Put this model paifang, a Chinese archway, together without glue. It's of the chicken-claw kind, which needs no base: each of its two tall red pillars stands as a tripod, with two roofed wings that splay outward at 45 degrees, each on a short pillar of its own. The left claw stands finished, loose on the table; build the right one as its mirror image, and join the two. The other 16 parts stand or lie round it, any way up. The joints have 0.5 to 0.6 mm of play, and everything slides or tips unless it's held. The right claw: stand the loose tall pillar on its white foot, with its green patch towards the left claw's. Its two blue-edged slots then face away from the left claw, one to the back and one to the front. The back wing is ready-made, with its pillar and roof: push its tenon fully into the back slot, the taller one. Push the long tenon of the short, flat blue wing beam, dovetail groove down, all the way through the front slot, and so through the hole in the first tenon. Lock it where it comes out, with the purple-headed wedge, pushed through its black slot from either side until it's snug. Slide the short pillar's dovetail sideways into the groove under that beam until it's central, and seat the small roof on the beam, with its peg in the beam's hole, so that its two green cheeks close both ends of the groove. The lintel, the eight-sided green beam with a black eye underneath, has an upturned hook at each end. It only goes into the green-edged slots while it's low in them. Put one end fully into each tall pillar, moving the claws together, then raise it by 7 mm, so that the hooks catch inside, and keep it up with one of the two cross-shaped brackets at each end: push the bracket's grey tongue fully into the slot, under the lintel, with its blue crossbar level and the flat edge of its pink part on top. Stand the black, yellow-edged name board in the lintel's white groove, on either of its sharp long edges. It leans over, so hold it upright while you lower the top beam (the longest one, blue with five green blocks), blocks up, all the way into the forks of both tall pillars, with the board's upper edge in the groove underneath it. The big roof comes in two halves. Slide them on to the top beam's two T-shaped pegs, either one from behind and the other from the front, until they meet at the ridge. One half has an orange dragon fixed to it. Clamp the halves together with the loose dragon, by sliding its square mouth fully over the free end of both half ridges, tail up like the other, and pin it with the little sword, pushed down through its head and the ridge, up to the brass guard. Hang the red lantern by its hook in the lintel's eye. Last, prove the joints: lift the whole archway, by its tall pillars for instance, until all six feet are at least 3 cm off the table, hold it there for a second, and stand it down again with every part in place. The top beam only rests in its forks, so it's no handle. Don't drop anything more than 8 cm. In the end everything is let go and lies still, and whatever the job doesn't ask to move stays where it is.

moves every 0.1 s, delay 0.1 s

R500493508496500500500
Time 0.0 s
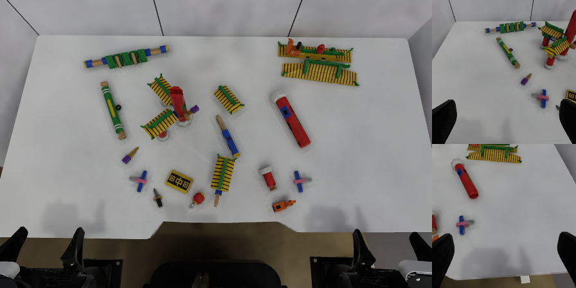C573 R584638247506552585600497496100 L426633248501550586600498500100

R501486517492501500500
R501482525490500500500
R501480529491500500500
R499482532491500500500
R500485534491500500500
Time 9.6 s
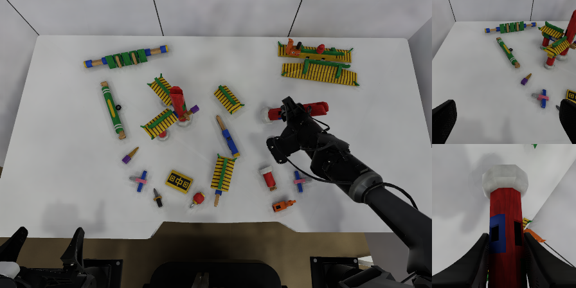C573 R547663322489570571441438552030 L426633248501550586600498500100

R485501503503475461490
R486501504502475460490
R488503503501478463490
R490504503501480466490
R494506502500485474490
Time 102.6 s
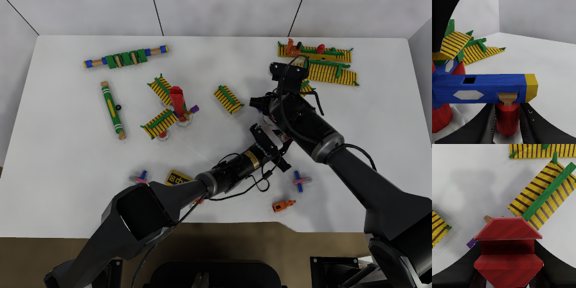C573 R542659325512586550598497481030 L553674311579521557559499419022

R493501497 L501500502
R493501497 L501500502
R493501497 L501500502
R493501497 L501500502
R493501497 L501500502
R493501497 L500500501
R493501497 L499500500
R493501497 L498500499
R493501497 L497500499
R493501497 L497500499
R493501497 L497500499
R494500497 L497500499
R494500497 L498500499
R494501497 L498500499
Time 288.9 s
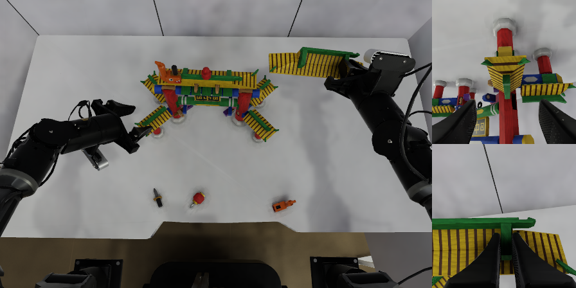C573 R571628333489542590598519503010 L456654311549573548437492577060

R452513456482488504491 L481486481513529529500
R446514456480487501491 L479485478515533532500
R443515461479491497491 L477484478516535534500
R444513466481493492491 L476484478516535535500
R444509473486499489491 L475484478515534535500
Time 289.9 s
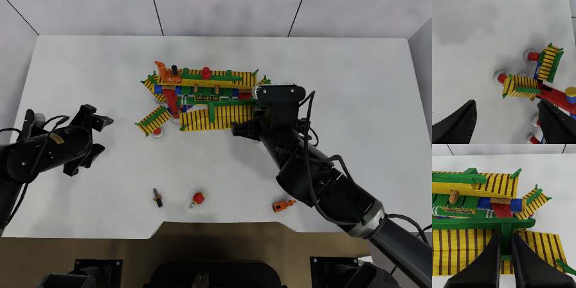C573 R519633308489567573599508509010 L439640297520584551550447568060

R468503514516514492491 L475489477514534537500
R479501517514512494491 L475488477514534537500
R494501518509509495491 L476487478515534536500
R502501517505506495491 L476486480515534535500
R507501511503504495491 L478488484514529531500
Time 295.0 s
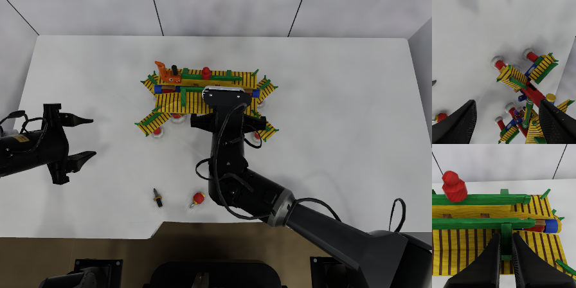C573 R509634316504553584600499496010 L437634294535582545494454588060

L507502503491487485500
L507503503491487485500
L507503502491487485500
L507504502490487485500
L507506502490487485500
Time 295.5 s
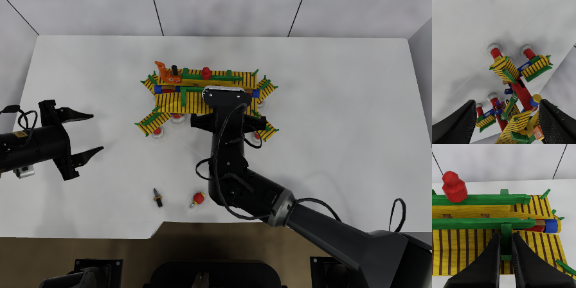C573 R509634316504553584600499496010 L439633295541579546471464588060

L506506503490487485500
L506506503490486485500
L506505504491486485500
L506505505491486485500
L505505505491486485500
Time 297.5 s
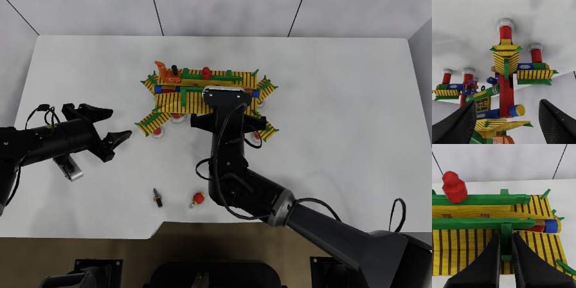C573 R509634316504553584600499496010 L449642303551570549431500573060

hold
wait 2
L505507505
L511514510
L514519514
L514520516
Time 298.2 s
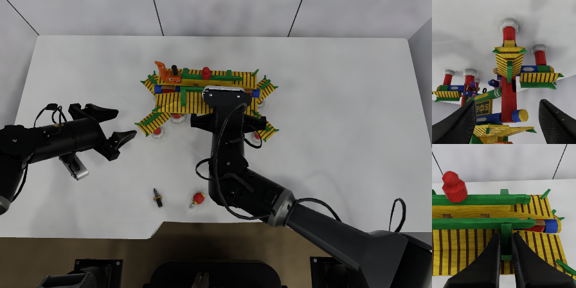C573 R509634316504553584600499496010 L452646305552571547432502573060

L514519516
L514519516
L514519516
L514519517
L513519517
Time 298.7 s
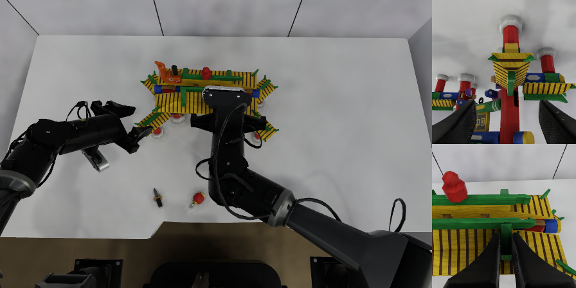C573 R509634316504553584600499496010 L459655311552571547431502573060

L513518517
L514517518503500500500
L514515519504500500500
L514514520504500500500
L515514520504500501500
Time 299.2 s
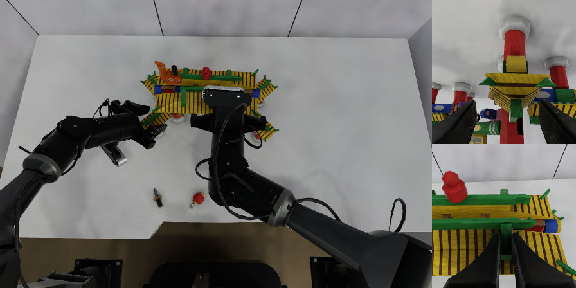C573 R509634316504553584600499496010 L464664316553571547431503573060

L511509517503500501500
L507505513503500501500
L503499510503500501500
L502497508503501501500
L501495506503501501500
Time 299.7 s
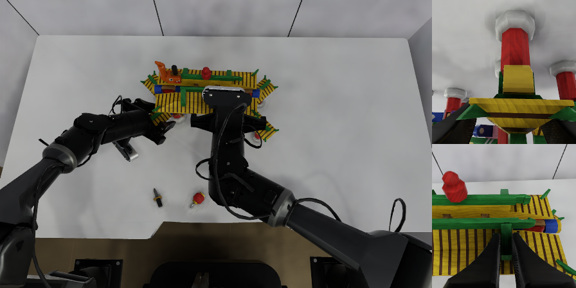C573 R509634316504553584600499496010 L468670320553571547431503572060

L500495505503501501500
L500495505503500501460
L500495505503500501460
L501496503502501500460
L500496503502501500460
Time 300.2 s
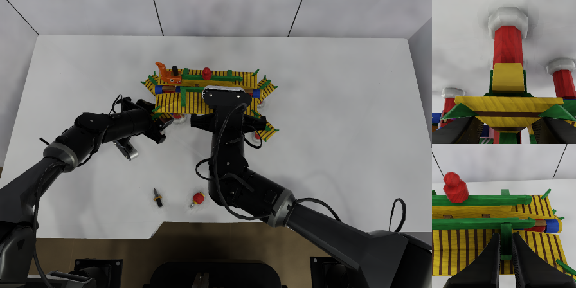C573 R509634316504553584600499496010 L468669320552571548431502572044

L501496502502501500460
L500496503502500500460
L500497502
L500497502
L500497501
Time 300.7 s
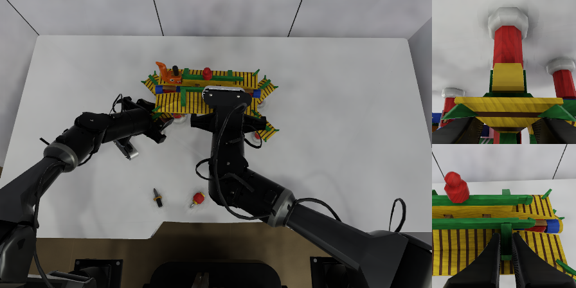C573 R509634316504553584600499496010 L468669321552570548431501573044

L500497501
L500498501
L500498501
L500498501
L500498501
hold
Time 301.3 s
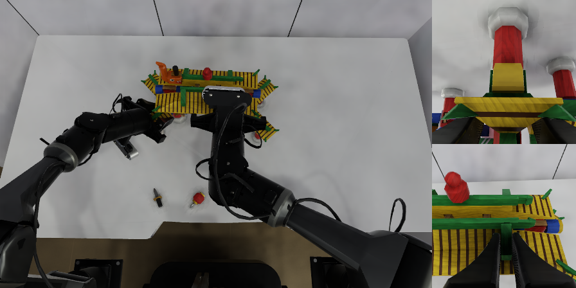C573 R509634316504553584600500496010 L468669321552570549431500573044

hold
hold
hold
hold
R501499501
R501497502502500501491
R501498502
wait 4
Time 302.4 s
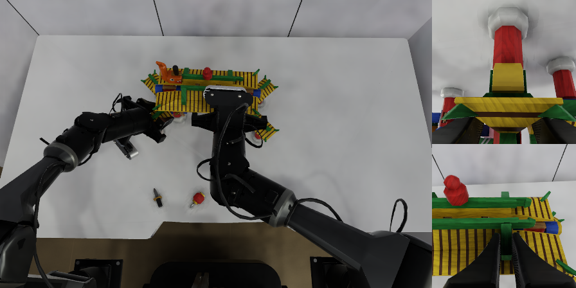C573 R509634317503552585600500496010 L468669321552570549431500573044

R500500501
R500500502
R500500502
R500500503
R500500504
R499500504
R499500505
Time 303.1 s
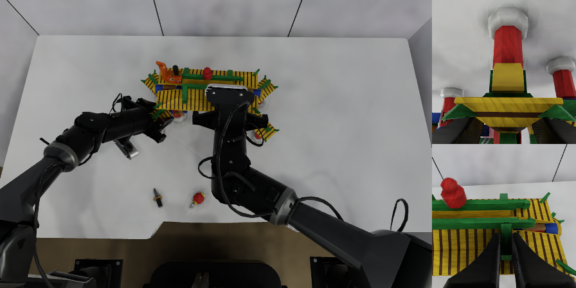C573 R510634317503552585600501496010 L468669321552570549431500573044

R498500505
R499500506
R499500507
R499502508
R499503509
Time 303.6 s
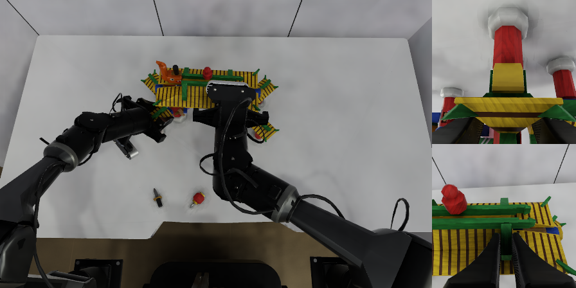C573 R510633319502552586600502496010 L468669321552570549431500573044

R499503510
R500504511
R500504511
R501505511 L501500498
R502505509 L502501497
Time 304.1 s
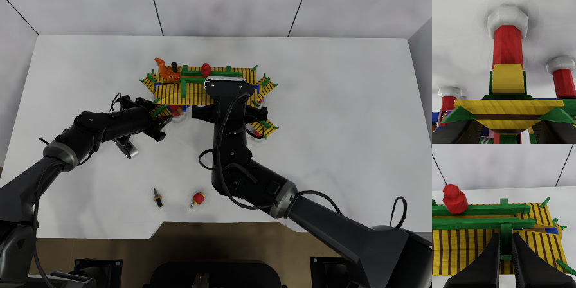C573 R509633321502551586600501498010 L467669322551570550429501571044

R502505508 L502501497
R502505507 L502501497
R502505507 L502501497
R500500500500500500491 L502501497
L502501497
L502501497
L502501498
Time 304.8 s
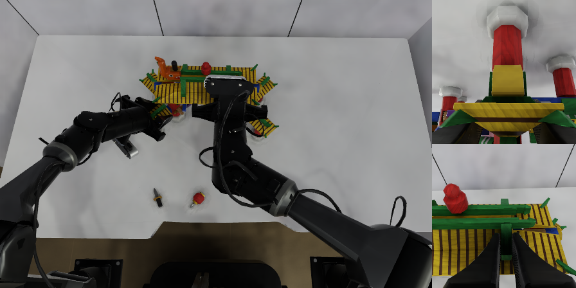C573 R509633321501551586600500498010 L467669322551570550430501571044

R500502498 L502501498
R500503496 L502501498
R500503494499501500491 L501501498
R500504492 L501502498
R499505491499502499491 L501502498
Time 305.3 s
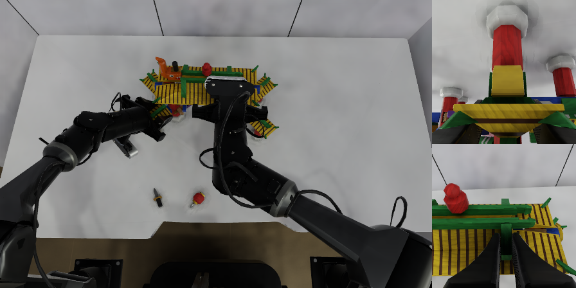C573 R509633321502551586600501497010 L467669322551570550431499572044

R498505490 L501502498
R499505492 L501501499
R499504494
R499503495
R499502496
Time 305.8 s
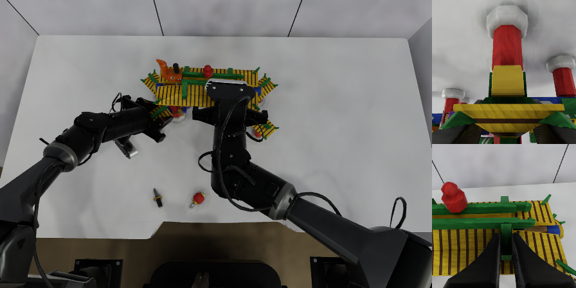C573 R510633319503552585600502495010 L468669322552570550431499573044

R498502496
R498502496
R499502496
R499502497
R499501498
hold
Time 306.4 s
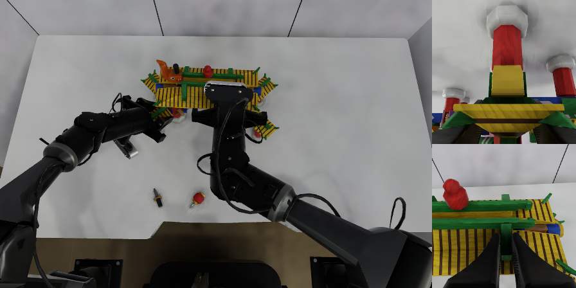C573 R509634319504552586600500496010 L468669321552570549431499573044

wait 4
R502501500
R503501500
R503501501
R502501501
R501501502
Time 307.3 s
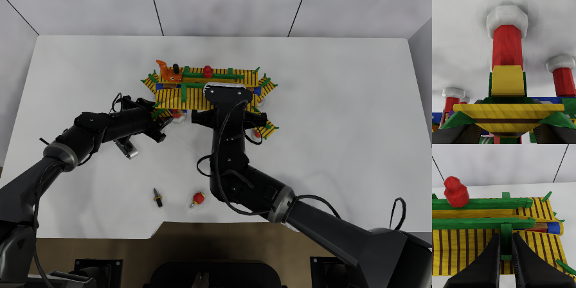C573 R509634318503552585600500496010 L468669321552570549431500572044

R501501502
R501501503
R501501505
R501501506
R501501506
R501501507
R501501508
R501501508
R500502507
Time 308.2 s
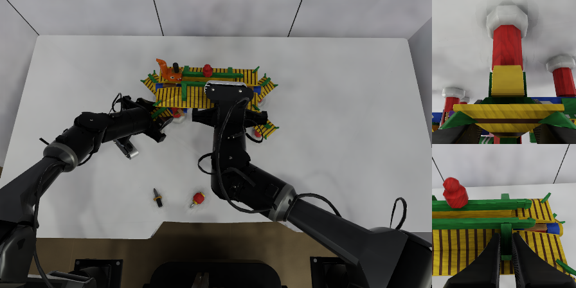C573 R510634319503552586600500496010 L468669321552570549431500572044

R499502505
R499502504
R499502504
R499502504
R499502504
R500502502
R500502501
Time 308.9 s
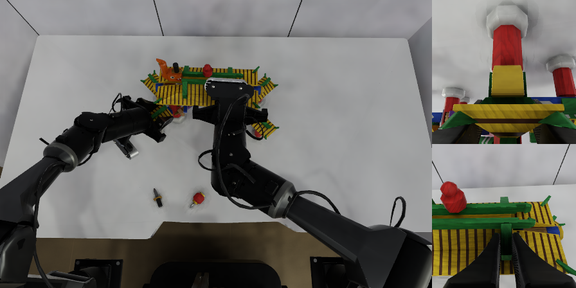C573 R510634321503552586600500496010 L468669321552570549431500572044

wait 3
R500501502
R500501504499499500491
R500501506
R501501507
R500501507
R500501506499499501491
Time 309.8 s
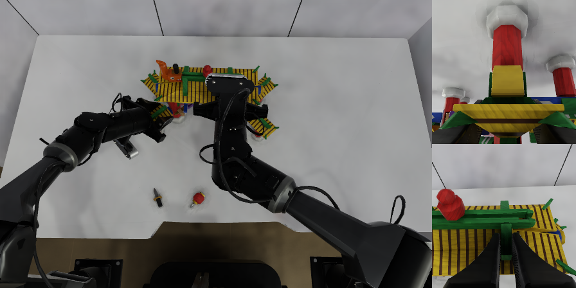C573 R510634323503552585600500497010 L468669321552570549431500572044

R500501506
R500502506
R500502504
R500502503
R501502503
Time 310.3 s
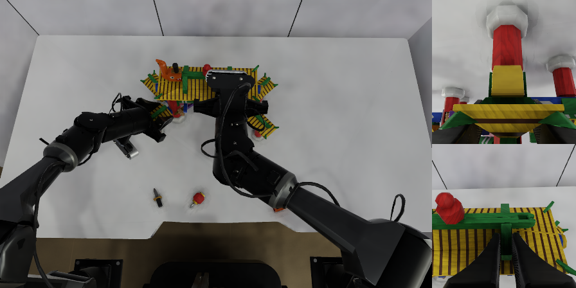C573 R510634324502553585600500498010 L468669322552570549431501572044

R501502503
R501502502
R501501502
R501501502
R501501501
R501501501
R501501501
R500500500500501500517 L500501500500500500519
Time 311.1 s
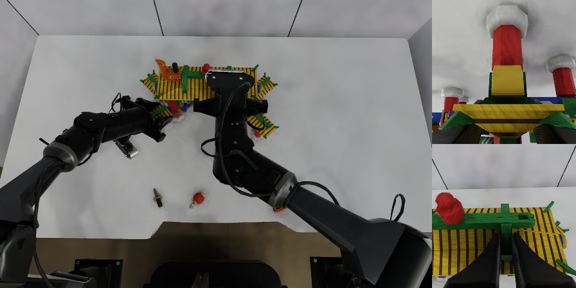C573 R510634324501553585600500498010 L468669322552570550430501572044

R498499498500500500517 L500501502500500500519
R498499498500500500512 L500501502500499500516
R497498496 L498501502499497499500
R497493487 L490495497498496499500
R497488478 L483487492498496498500
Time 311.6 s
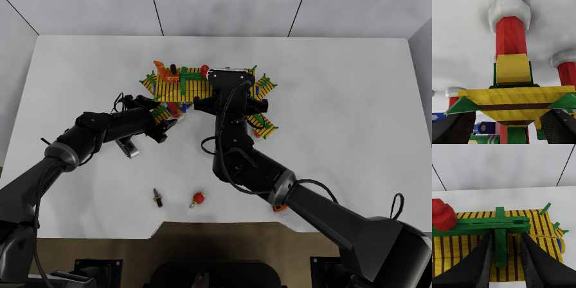C573 R510634325502553585600501497025 L469668321553569549433498574062

R498483471 L478483487497495498500
R499479467 L475485484496495499500
R516482468499499500507 L475486483495495499500
R533489471497498499507 L475487482495496499500
R550495469496497499509 L475487482496495499500
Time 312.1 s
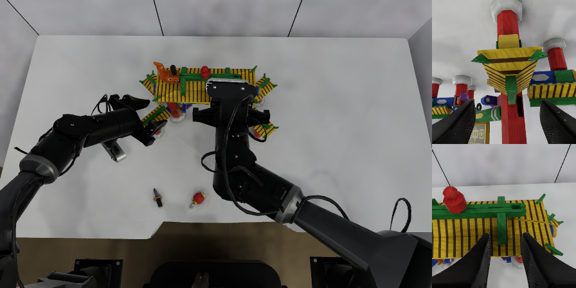C573 R511631317501554584600502497030 L464658316553568550434497575062

R560496468495497499507 L475486482496495500500
R563496467495496499510 L491492483502503506500
R563496466495495499507 L505498483508510513500
R562497466495494499509 L520506480515519520500
R561498466495494498507 L526509479520524524500
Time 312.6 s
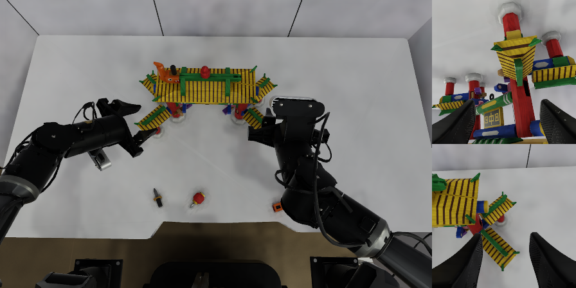C573 R538630306501561579600501498046 L462651308553569549443487581062

R560499466495494498510 L527510480524527526500
R559499467495494498507 L528511481525528526500
R552500470496494498506 L528511482526529525496
R544499472497493498500 L528512483526530525500
R536499475497493499500 L529512483527530524500
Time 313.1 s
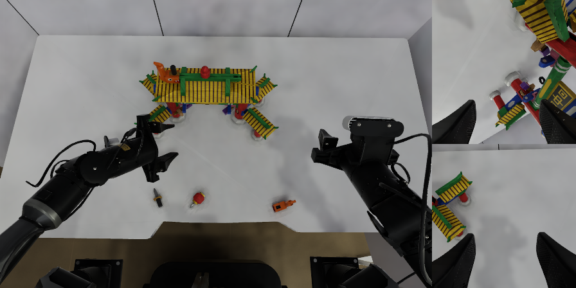C573 R566630294500568574600501499059 L478654297552571548496446584060

R531499478498493499500 L530512483528531523500
R524499481499493499500 L530513483529531522500
R518498484499493498500 L531514483529531521500
R511499487499494498500 L533516483529531520500
R507499488499495498500 L534517483529532519500
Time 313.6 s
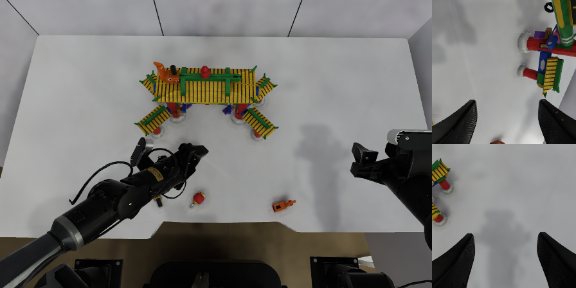C573 R581631288498571570600501502059 L495658286556568548556427539059

R501498491500495499500 L535518482530532517495
R496497494501495499500 L536518482530532516495
R494497495501495499500 L537519481531533515500
R494497495502496499500 L539519480532533514500
R494497495501497499500 L540519479533534513500
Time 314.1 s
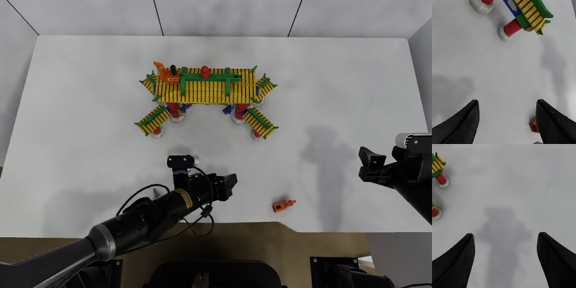C573 R583631287497572570600501503059 L511664276564563544576441473054

R494497496501497499500 L541519478534534511500
R495499497 L542520477534533509500
R497500498 L545520477534534507500
R498500498 L543518479531530504500
L540516482528527502500
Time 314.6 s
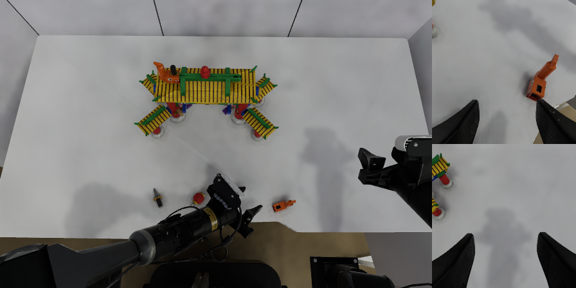C573 R582630286496571571600501505059 L528674265575557534553480417054

L532514486521521500500
L526513490516516499500
L516508496509509498500
L509503500503503497500
L504499503500499496500
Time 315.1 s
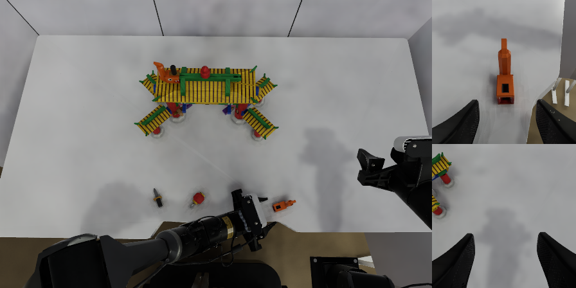C573 R581630286496571570600501506059 L537679260580553527531502405054

L503499504499498496500
L502499504498498496500
L502500504498498497500
L501500504498498497500
L500500504499498498500
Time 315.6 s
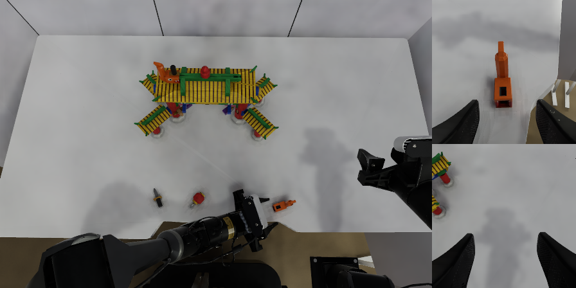C573 R581630286496571570600500506059 L538679260581551527531501405054

L500499503
L499500502
hold
hold
hold
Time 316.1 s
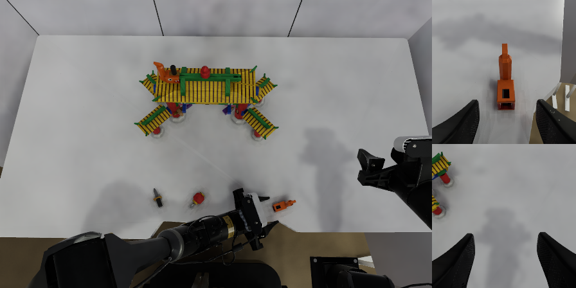C573 R581630286496571570600500506059 L538679260582550528532500405054

hold
L504503502499499500500
L508505505
L514507507
L517509508
L515508506
L511507505
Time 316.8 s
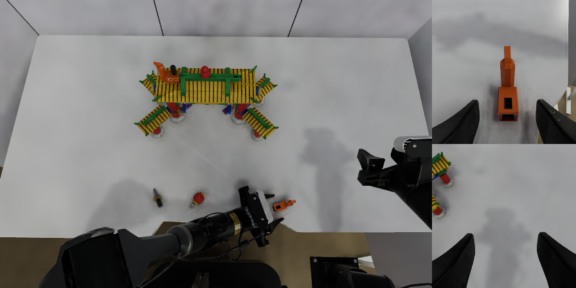C573 R581630286496571570600500506059 L543682263582550528533499406054

L506504503
L503503501
L501502500
L501502500
L500502500499499501460
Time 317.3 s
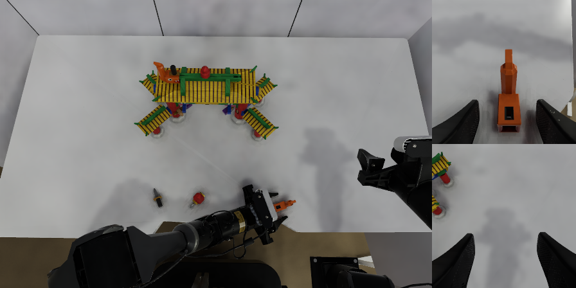C573 R581630286496571570600500506059 L545682263582549528533499406054

L500502500499499501460
L500502500499499501461
L500501499500500501480
L500501499500500501481
L500501499500500501481
